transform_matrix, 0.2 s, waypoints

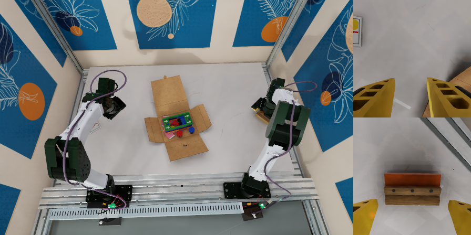R 362 -458 39, 13 -14 -98, -75 -66 -1, 93. L 355 280 142, 43 3 -90, 62 -74 27, 41. Camera -170 -9 956, 50 1 -86, -2 -100 -2
right matrix: 0.645 -0.752 0.131 0.362 -0.740 -0.659 -0.139 -0.458 0.191 -0.007 -0.982 0.039; gripper: 0.093
left matrix: 0.657 0.620 0.429 0.355 0.675 -0.737 0.030 0.280 0.334 0.270 -0.903 0.142; gripper: 0.041

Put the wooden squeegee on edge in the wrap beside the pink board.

right matrix: 0.645 -0.756 0.110 0.364 -0.745 -0.654 -0.130 -0.458 0.170 0.002 -0.985 0.016
left matrix: 0.656 0.621 0.429 0.355 0.676 -0.736 0.031 0.280 0.335 0.270 -0.903 0.142
